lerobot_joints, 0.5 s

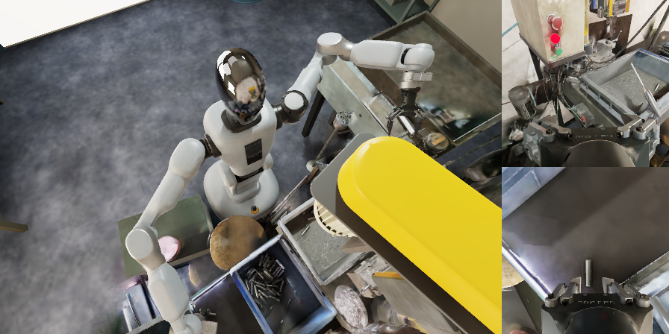R joints 10 38 -64 55 18 -31 -65, 567 -475 -107, 9 5 -99, 83 -56 4, 34. L joints 161 -36 -143 -89 -53 30 80, 295 582 293, 71 -39 -58, -49 -87 -2, 102. Camera 449 -196 1212, -32 16 -93, 45 89 0
{"right_j1.pos": 9.9, "right_j2.pos": 37.6, "right_j3.pos": -63.8, "right_j4.pos": 55.1, "right_j5.pos": 17.7, "right_j6.pos": -31.3, "right_j7.pos": -64.7, "right_grip.pos": 33, "left_j1.pos": 161.5, "left_j2.pos": -36.2, "left_j3.pos": -142.7, "left_j4.pos": -89.1, "left_j5.pos": -52.9, "left_j6.pos": 30.1, "left_j7.pos": 80.4, "left_grip.pos": 100}

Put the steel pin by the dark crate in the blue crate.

{"right_j1.pos": 7.8, "right_j2.pos": 47.0, "right_j3.pos": -67.9, "right_j4.pos": 42.9, "right_j5.pos": 14.6, "right_j6.pos": -29.7, "right_j7.pos": -67.2, "right_grip.pos": 34, "left_j1.pos": 161.5, "left_j2.pos": -36.2, "left_j3.pos": -142.7, "left_j4.pos": -89.1, "left_j5.pos": -52.9, "left_j6.pos": 30.1, "left_j7.pos": 80.4, "left_grip.pos": 100}
